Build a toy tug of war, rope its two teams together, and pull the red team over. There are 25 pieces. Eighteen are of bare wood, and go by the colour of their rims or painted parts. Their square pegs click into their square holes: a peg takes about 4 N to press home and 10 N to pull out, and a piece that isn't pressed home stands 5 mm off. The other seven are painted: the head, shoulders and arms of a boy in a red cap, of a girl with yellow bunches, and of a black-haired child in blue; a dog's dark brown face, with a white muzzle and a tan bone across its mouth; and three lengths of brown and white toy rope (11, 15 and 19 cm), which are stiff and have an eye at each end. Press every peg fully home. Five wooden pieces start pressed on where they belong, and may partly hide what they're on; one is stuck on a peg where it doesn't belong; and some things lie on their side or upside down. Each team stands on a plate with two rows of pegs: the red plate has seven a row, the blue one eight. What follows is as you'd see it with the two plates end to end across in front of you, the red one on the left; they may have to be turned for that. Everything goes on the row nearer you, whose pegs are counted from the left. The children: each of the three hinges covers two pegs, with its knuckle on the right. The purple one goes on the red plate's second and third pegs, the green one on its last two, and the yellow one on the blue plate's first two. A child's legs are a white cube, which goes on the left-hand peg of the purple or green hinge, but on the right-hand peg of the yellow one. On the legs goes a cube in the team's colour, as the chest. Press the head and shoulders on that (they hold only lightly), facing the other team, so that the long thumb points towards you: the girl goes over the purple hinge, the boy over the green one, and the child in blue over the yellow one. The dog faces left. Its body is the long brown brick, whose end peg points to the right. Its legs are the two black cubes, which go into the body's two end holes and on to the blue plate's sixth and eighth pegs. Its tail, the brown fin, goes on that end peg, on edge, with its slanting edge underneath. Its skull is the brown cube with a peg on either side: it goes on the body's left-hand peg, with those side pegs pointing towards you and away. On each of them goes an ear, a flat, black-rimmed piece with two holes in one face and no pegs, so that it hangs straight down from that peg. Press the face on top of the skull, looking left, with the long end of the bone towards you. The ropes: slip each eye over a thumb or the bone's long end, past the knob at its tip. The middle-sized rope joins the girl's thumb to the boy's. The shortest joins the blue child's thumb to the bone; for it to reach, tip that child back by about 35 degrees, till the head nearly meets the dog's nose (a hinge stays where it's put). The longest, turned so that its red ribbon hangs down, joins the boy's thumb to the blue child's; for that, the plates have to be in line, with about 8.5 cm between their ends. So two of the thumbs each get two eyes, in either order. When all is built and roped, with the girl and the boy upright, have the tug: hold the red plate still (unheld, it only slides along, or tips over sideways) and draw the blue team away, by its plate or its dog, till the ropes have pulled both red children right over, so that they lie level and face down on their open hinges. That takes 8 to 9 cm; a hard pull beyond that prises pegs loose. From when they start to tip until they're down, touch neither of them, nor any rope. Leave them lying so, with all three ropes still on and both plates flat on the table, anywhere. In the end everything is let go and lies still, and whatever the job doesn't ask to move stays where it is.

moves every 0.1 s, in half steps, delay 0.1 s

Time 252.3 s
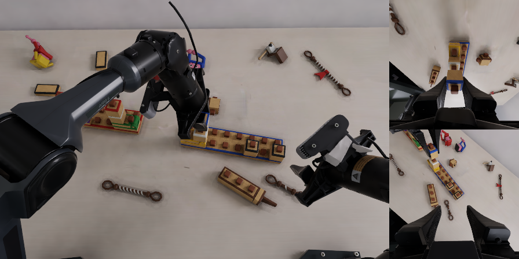C562 R551629304475582552575482564057 L504645331533594494519500598031

hold
L499504498
L499508496
L501512496
L501514496
L501512496
L502508499
L502506499
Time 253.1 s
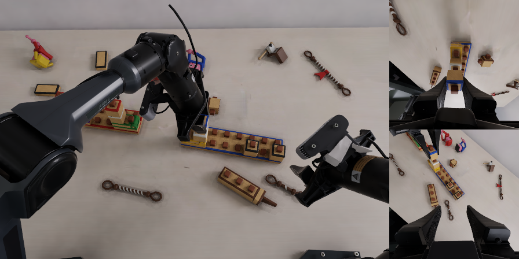C562 R551629304475582552575482564057 L503647331532594492518502598031

L502506499
L502506499
L502506499
L502506499
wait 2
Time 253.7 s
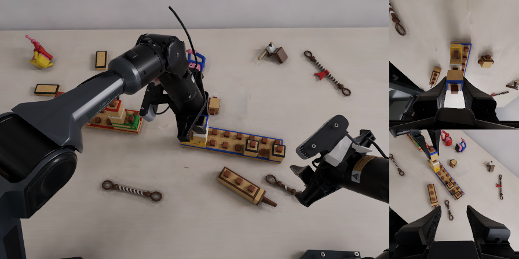C562 R551629304475582552575482564057 L503647331532594493518501598031

hold
hold
hold
L503502501
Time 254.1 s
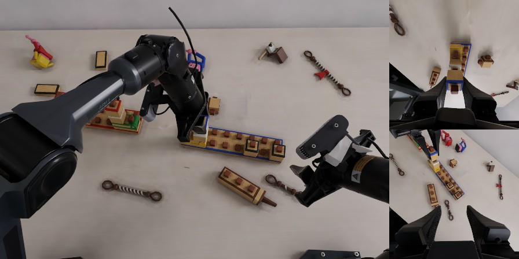C562 R551629304475582552575482564057 L503648331532594493518501598031

L503506501
L503508501
L503512501
L500514500
L499512498
L499508498
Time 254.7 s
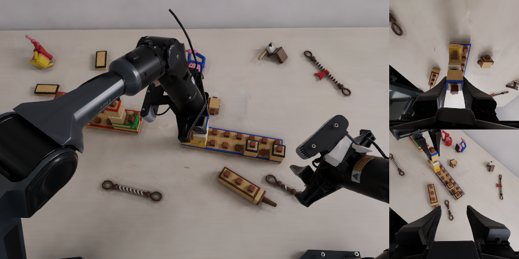C562 R551629304475582552575482564057 L503649331533594494518500598031

L499508498
L499506498
L499506498
L499506498
L499506498
L499506498
L500504500
hold
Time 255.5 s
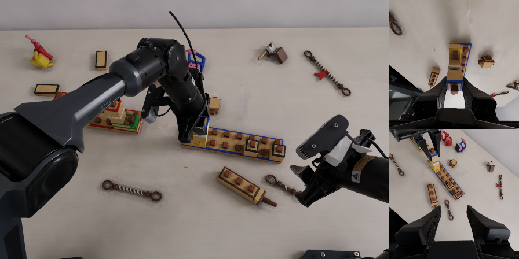C562 R551629304475582552575482564057 L504649331533594493518501598031

hold
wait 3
L499500503
L499502503
L497514499499502503490
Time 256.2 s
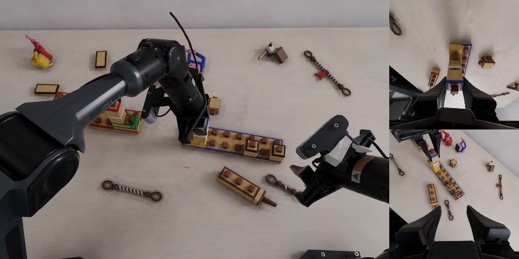C562 R551629304475582552575482564057 L504650331533594493518501598031

L494524496495502504490
L488538489492502507490
L484552484489504510490
L481556481487502511490
